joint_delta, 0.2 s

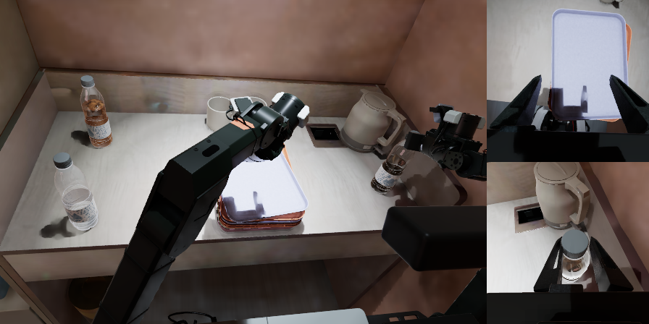R joints -14 110 -60 -19 -1 -1, 465 -437 220, 87 -20 -46, -23 -97 0, 31. L joints -47 121 -117 57 27 -49, 377 64 232, 65 6 -75, 17 -98 7, 90. Camera -123 189 719, 68 -18 -71, -11 -98 14

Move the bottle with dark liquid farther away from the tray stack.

R501481456545500500490 L500500500500500500499
